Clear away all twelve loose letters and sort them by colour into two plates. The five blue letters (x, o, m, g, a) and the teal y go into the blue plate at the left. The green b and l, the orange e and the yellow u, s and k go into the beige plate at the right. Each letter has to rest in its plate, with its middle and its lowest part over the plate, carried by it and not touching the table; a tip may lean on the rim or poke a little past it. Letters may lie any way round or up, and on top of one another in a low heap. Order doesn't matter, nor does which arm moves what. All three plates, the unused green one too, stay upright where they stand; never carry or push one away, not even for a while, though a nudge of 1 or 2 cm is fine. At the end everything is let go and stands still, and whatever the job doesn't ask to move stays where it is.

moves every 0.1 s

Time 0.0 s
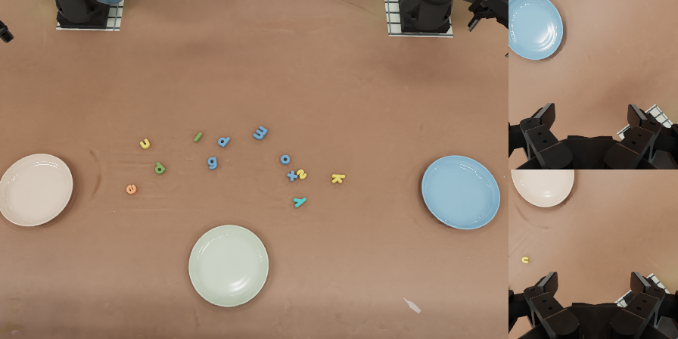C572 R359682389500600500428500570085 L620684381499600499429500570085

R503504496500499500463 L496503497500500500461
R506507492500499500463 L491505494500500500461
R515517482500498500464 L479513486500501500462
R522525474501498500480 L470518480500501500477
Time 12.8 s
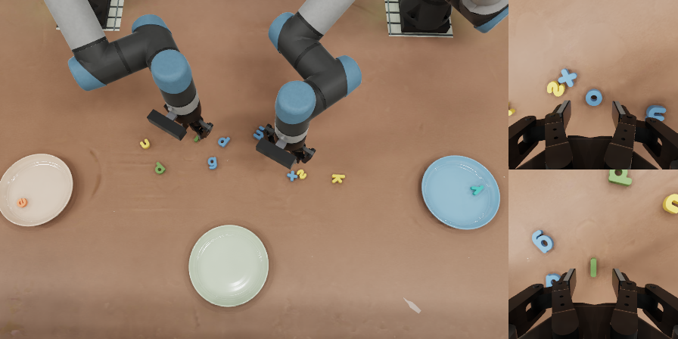C572 R455752360500600500416500554043 L517752343500600500414500552049

R502506502 L497503501
R500503501 L498500500
R500503501 L498500500
R500503501
R500503501
R500502501
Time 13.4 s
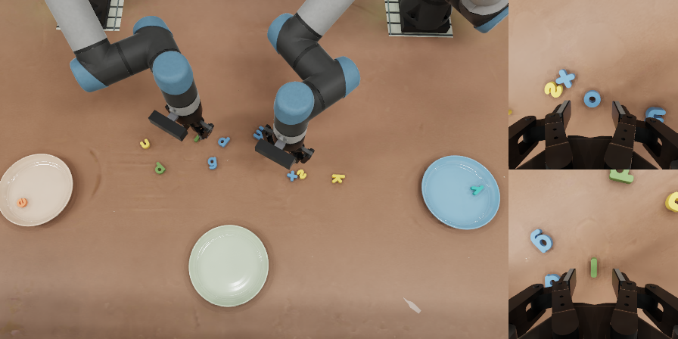C572 R455752360500600500416500554043 L517752343500600500414500551049

hold
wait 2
R501506501 L500505500
R501512501500501500500 L501511501
R501518501 L501517501
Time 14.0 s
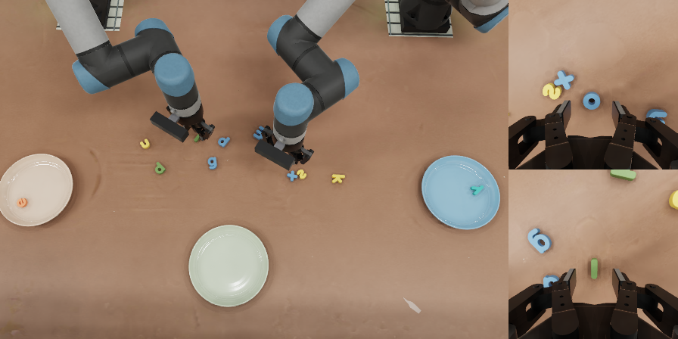C572 R456754360500600500416500554043 L517754343500600500414500551049

R500519500 L501519501
R500517500 L501517501
R500513501 L501515501
R500509501 L502510501
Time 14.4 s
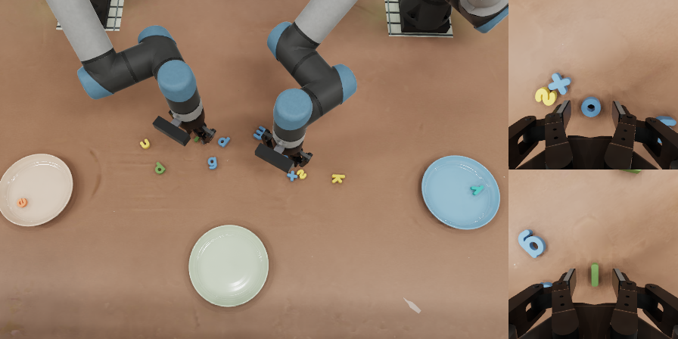C572 R456761360500600500416500554043 L516760343500600500414500551049

R500507501 L502508501
R500504500 L502504501
L502503501
R500500500500500500460 L502502501500500500460
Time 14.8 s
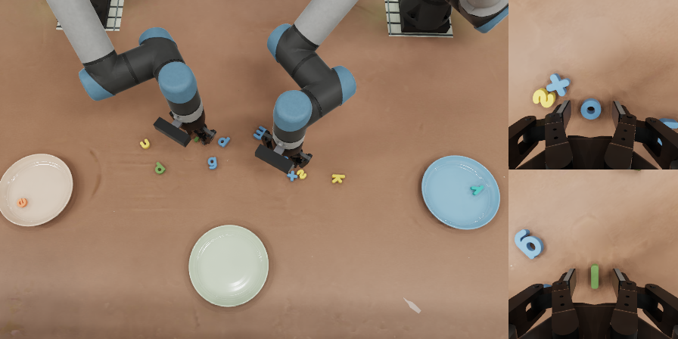C572 R456762360500600500416500554043 L517761343500600500414500551049

R500500500500500500460 L502501501500500500460
R500500500500500500460 L501501501500500500460
R500500500500500500473 L501500501501500500466
R500496500500500500488 L501497501500500500478
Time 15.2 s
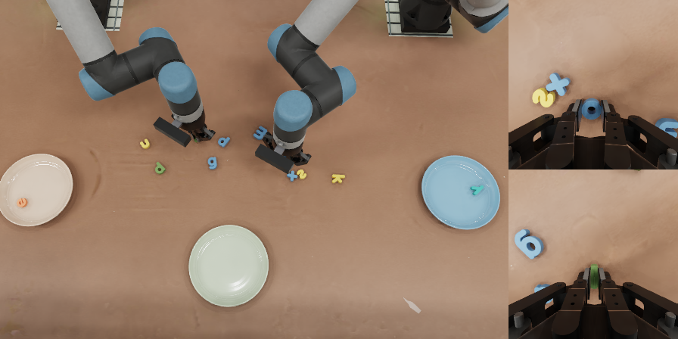C572 R456762360500600500416500554008 L517761343500600500414500551023

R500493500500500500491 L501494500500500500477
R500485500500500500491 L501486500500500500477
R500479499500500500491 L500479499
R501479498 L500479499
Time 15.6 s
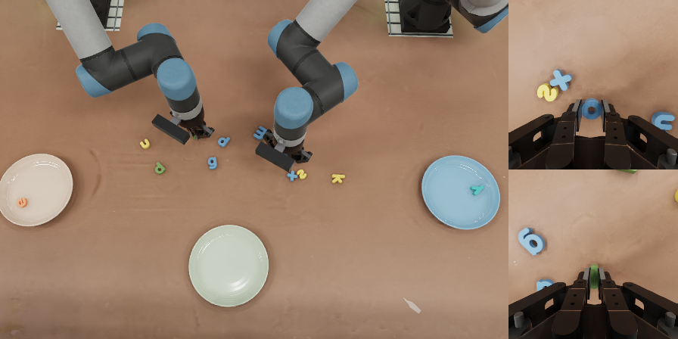C572 R455758361499600501416499554008 L517757344500600500414500551023

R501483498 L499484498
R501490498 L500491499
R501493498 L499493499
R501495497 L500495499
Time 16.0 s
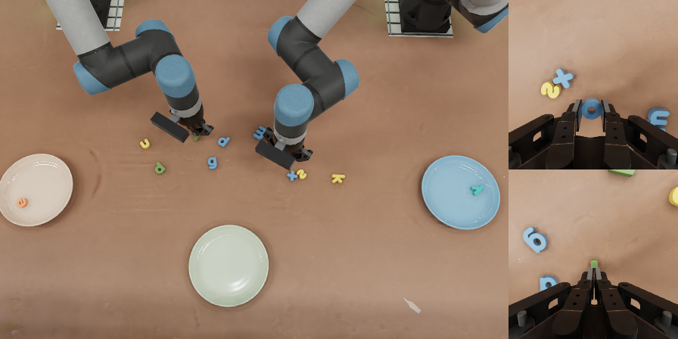C572 R455756361499600501416499554001 L517755344500600501414500551023

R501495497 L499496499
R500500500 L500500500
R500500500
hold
